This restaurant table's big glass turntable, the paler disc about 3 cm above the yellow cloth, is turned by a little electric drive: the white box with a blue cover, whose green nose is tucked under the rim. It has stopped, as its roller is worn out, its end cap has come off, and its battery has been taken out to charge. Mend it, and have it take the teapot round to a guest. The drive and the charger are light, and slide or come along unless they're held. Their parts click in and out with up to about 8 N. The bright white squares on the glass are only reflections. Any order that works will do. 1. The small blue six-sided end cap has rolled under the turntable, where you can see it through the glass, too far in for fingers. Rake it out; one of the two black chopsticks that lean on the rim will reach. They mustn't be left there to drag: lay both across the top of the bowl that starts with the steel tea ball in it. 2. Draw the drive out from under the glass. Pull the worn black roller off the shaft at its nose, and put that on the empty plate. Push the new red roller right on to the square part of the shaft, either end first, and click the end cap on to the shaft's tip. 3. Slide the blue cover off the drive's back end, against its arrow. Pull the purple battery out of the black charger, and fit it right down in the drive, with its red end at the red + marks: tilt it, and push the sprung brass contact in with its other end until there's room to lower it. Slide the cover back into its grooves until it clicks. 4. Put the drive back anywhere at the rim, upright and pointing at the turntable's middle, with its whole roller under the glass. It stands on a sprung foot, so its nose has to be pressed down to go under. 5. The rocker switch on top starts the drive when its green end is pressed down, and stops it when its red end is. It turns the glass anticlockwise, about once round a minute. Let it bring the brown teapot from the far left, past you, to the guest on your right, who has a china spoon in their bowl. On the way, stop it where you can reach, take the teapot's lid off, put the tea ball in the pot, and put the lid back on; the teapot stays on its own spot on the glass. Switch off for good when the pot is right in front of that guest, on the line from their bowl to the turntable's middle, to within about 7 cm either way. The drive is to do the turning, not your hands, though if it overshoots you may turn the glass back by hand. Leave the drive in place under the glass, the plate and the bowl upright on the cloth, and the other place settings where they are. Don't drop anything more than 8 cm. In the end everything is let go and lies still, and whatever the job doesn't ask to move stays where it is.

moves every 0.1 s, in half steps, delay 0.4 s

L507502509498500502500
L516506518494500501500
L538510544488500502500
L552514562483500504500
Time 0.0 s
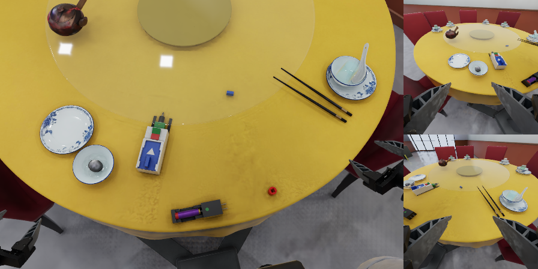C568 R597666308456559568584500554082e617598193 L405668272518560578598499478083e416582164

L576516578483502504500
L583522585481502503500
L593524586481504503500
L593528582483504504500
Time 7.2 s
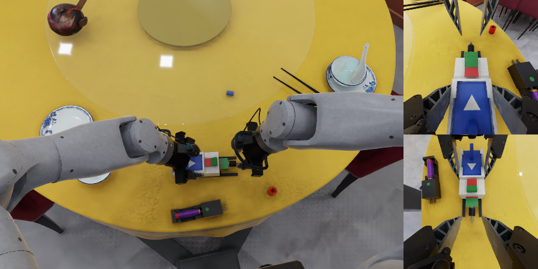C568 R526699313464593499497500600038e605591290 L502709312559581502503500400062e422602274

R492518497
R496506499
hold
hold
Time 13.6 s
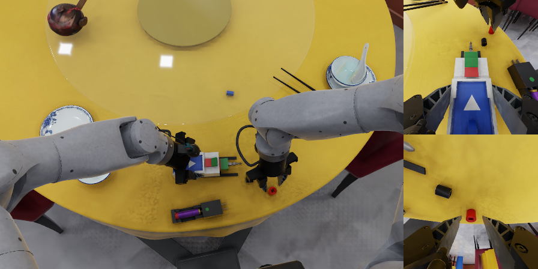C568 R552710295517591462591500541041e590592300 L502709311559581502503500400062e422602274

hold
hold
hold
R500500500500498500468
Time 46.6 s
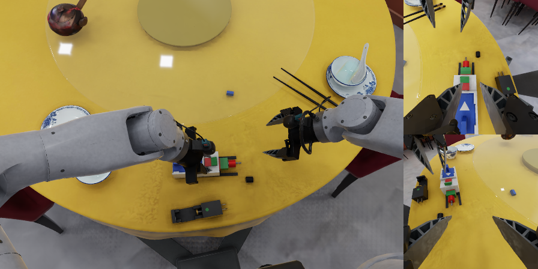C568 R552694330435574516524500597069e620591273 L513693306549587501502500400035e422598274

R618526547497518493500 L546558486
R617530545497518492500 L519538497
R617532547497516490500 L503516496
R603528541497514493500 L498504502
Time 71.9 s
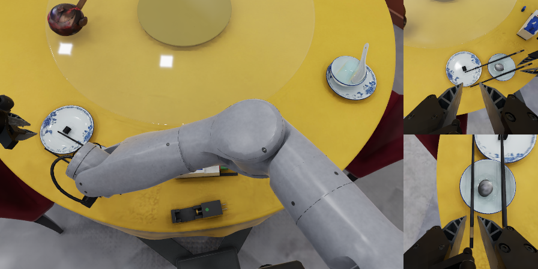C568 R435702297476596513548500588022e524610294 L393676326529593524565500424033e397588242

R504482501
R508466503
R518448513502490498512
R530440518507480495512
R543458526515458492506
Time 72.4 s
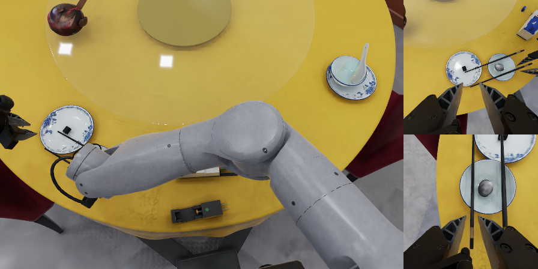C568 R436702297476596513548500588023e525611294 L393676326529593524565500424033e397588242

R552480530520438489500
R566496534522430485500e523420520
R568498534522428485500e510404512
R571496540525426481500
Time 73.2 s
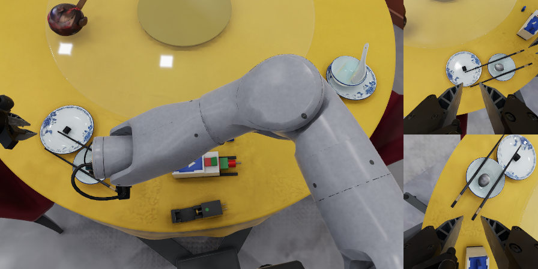C568 R452692303478596515483481597034e533590301 L393676326529593524565500424033e397588242

R568498532515424478500 L525502495500506498500
R566498532513426478500 L554506492503512496540
R568500532511426477500e503470490 L576508489503516494540
R566500530509424477500e511478495 L604512483503522492535
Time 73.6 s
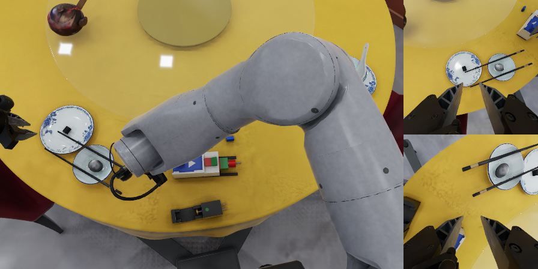C568 R468693310483597517428476565034e532574299 L394676326529593524565500424033e397588242

R567502528505428479500 L614512482503524490516
R566502530503428478500 L620512481503526490506
R566500530501426478500 L620514481503526490500
R566500530499426478500e516492504 L622516479503526490500
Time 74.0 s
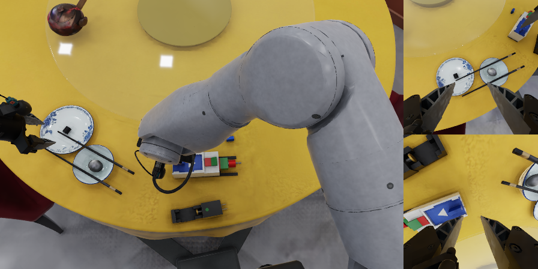C568 R480693315488598517403485519034e531566296 L406678324533591523558499418071e396588240

R566500530497426477500e523500509 L622516479503528490500
R562502529493428481500 L624516477503528490500
R564502529491428480500 L622516479503526492500
R564502531489428480500 L622516477501528492500
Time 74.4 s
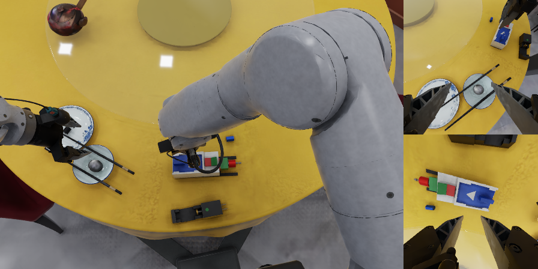C568 R496693322497599514410503457034e532563295 L432681320544588518541499409081e396589240

R564502531487428480500e524510514 L624516477501528490500
R562504529484430484500e524514516 L624518479503526490500
R561506527482432485500 L622518477503526490500
R549524523486446488500 L616532482501520492500
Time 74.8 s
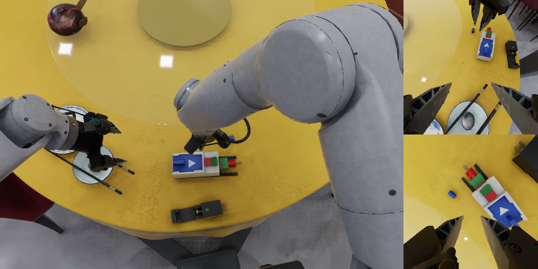C568 R507693327505600509442510419034e535563296 L453684316551585512525499403081e398590245

R536542517489460490500 L611546488501514496500
R518552503493478493500 L586546490500508498500
R505552497496492497500 L561540495
R499534494 L529524498
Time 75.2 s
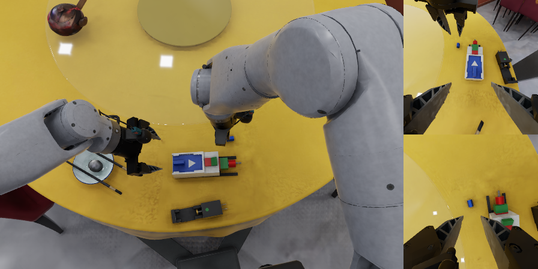C568 R521695334515599503495503400034e537566299 L480689313558582504507501400081e404595256

R501514494 L512508498
hold
hold
hold
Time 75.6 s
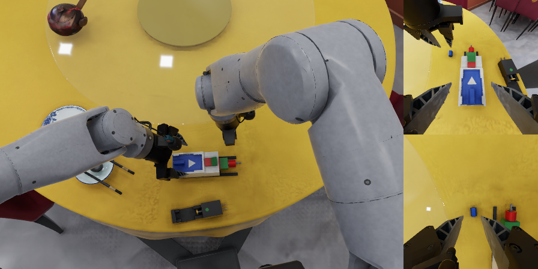C568 R524703334517599501505500400034e536572300 L493697311559581502503501400081e410600263

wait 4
L506510501
L514518500
R500512498500492500500 L522528499
R500526498500484500500 L529534498
R505532497500488498500 L531538498
R507534497 L531538498
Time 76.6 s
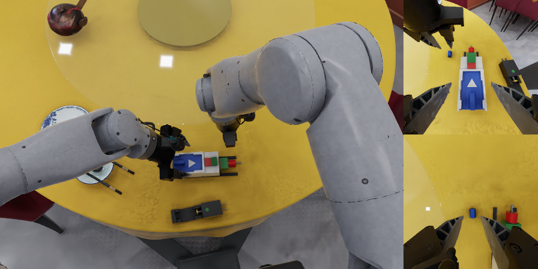C568 R524704334517598501506500400034e535574300 L494698312558581503504501400081e412601264

R506528499 L524532499
R508524501e513522508 L520526499
R506512503e513514506 L512514500
R504506501 L506504499
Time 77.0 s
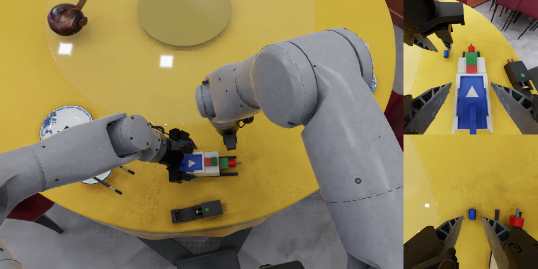C568 R523708334517598502513500401034e535577301 L499705312558581503504501400081e416605267

hold
hold
hold
hold
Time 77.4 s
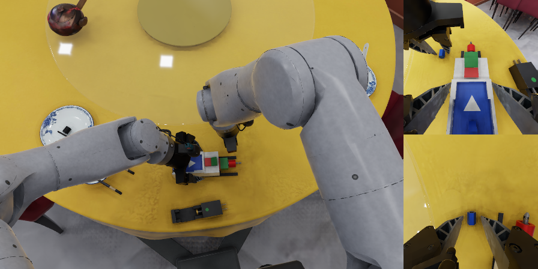C568 R524712334518598502514500401034e536581302 L502709312558581502504500400081e419609269

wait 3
R500500500500500500466 L500500500500500500468
R500500500500500500466 L500500500500500500468
R500500500500500500480 L500500500500500500480
R500500500500500500485 L500500500500500500488
R500500500500500500485 L500500500500500500488
R500500500500500500485 L500500500500500500488
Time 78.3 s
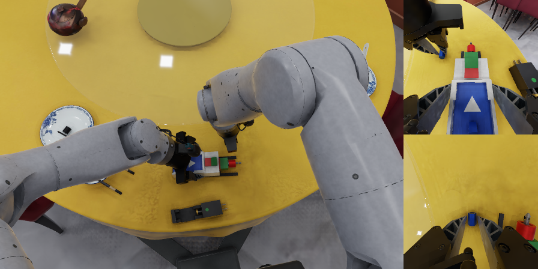C568 R524712334518598502513500401019e536581302 L502709312559581502504500400066e419609269

R500486500
R500472500
R502456498504510503490
R505450495505518505490
R516464490512540512490
R522482487518562517490
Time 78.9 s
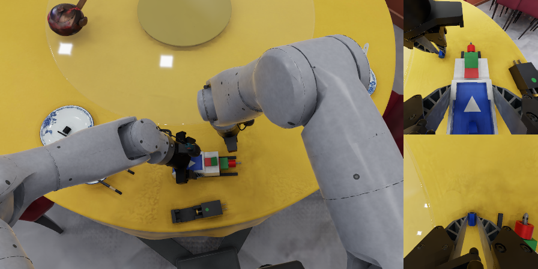C568 R524710334518598502514500401016e537578302 L502709312559581502504500400062e419609269

R529494478516570516490
R525496477516570518490
R524498475513572522490
R523498477511572522490
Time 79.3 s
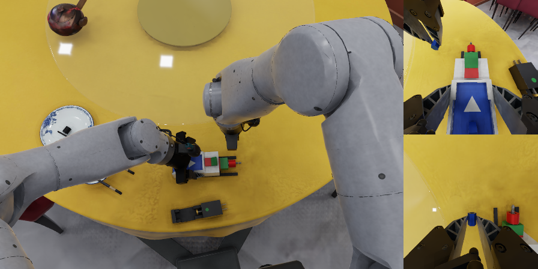C568 R526704333513599507491508401016e542571302 L502709312559581502504500400062e419609269

R523498479509572522490
R520498477507572523490e585512498
R518498476503574523490e588518494
R516500474499574524490
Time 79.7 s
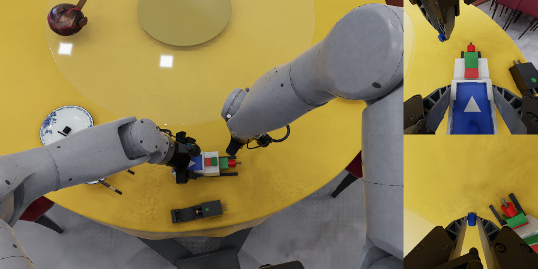C568 R532703329504599515435514425016e559570303 L502709312559581502504500400062e419609269

R513500478497574524490
R513500478495574521490
R511500479493574519490
R509500479491574519490
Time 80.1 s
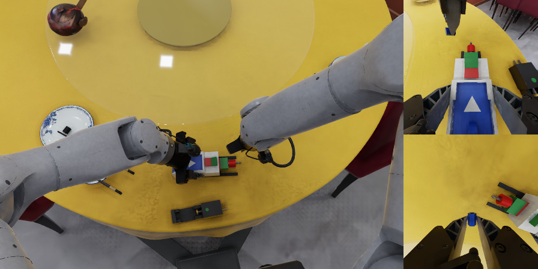C568 R535703326498598519407505463017e572572303 L502709312559581502504500400062e419609269

R505500480489574519490
R505500480487574518490
R503500480484574514490
R503500480482574514490
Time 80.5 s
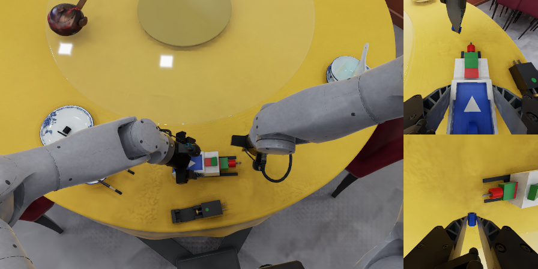C568 R537703322493598518402490518017e585576300 L502709312559581502504500400062e419609269

R500500484482572512490e544540478
R502500484483574508490
R501502482481574505490
R500502484479572505490
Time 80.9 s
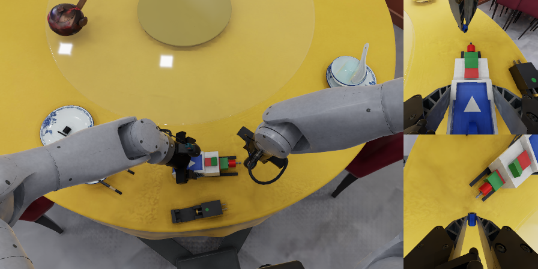C568 R538702318491599513428485567016e596582296 L502709312559581502504500400062e419609269

R494512489483554504490
R489522492490536503490
R487526492494518501490
R485524494
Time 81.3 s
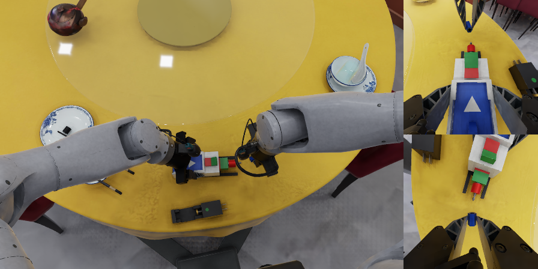C568 R538702314490599504474493596016e602589293 L502709312559581502504500400062e419609269

R488514496
R494506497
hold
hold
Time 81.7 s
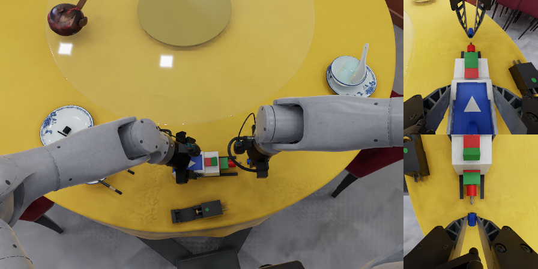C568 R536706313489599500497500600016e603595292 L502709312559581502504500400062e419609269

hold
R488498500
R480498501
R476500501
R476502499
R474502498
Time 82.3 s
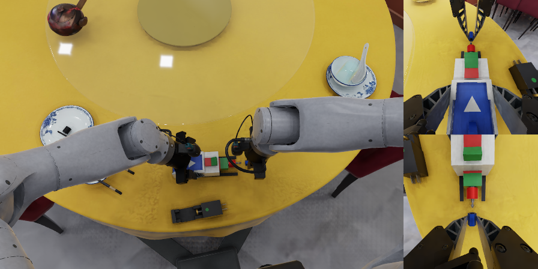C568 R535707313489599500497500600016e601596293 L502709312559581502504500400062e419609269

R472502498e473494518
R482502499e480490513
R494500501
R496498499
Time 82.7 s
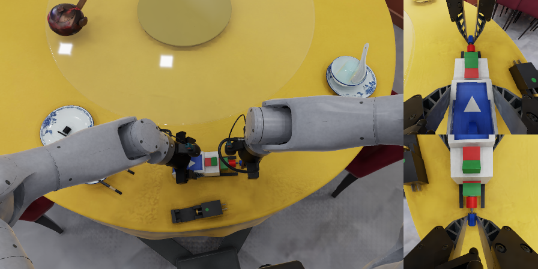C568 R530707313489599500497500600016e598597295 L502709312559581502504500400062e419609269

R496498499
hold
hold
hold
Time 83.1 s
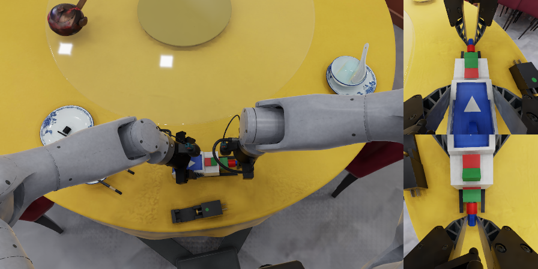C568 R528708313490599500497500600017e596597296 L502709312558581503504501400062e419609269

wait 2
R498500500502500500524
R498498500502500500524
R502484498500500500519
R510472499
R511450506502506500500e515458492 L498490500
R513434508502510502500e524450487 L498478500
R511444520507524507500 L492476499500484500490
R508462525510540512500 L488478500502470500490
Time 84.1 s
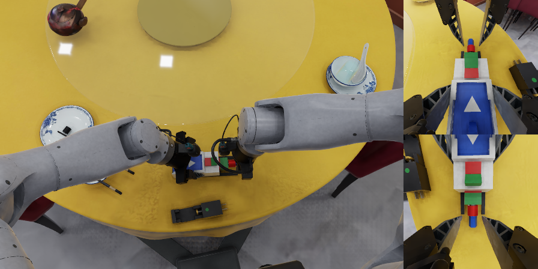C568 R527705313488599500496500600039e596595296 L502709312559581503504501400062e419608269

R509480522508548515460 L483488493500458500490
R509486520508552517460e542514464 L481494489498450498490
R509490520508554517475e535508469 L478498487498448498490
R509488522508552515495 L478500485500448498490
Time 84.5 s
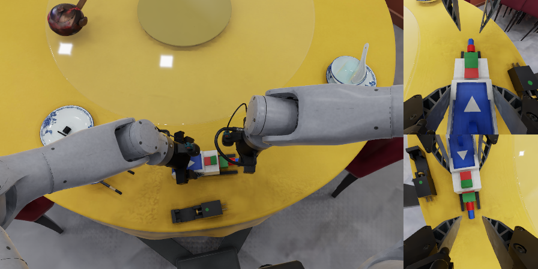C568 R528694315484599504509497600039e602590293 L501706312557581507511501401062e416608267

R509488522508550517500 L480500485500448498490
R509488520508550517500 L482500483498448498490
R510490516506548515500 L482498485498448498490
R508492513506544513500 L482498487498448498490
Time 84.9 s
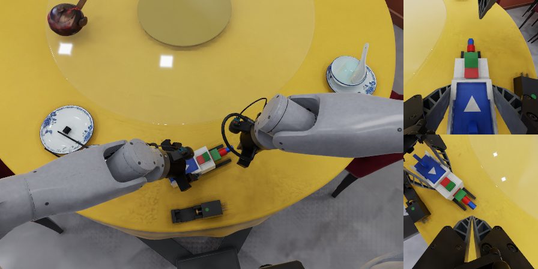C568 R527690321475595518546495589000e609593286 L497705311551581528546502411062e409611258

R507496507505530509500 L482500487500448498490
R506500501501516504500 L484500488500450498490
R506502499500508500500 L486500486498450498490
R507502497 L488498488501448496490
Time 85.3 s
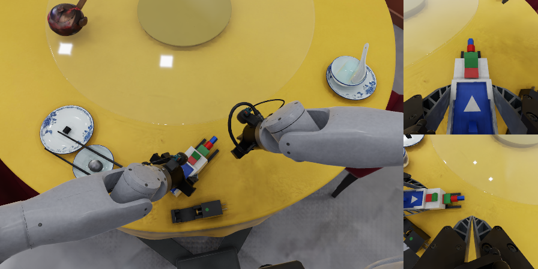C568 R527686326472589536578499563000e613595282 L491706309534581547580501440062e406618249

R507504497 L492498489501454496490
R507504497 L492502489498458498490
R507504497 L497498495500470498490
R506504499 L502498498502484498490
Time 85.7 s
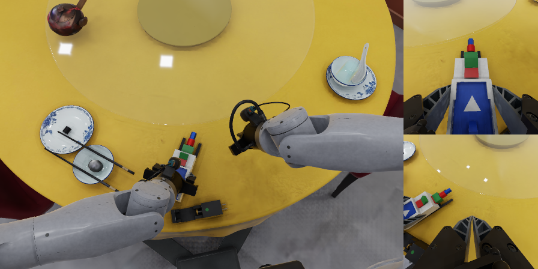C568 R528686327473588539582500557000e614596281 L486706307515581556596502471062e408624246

R504502499 L500498500502492500490
R504502499
L501496504
L501498504
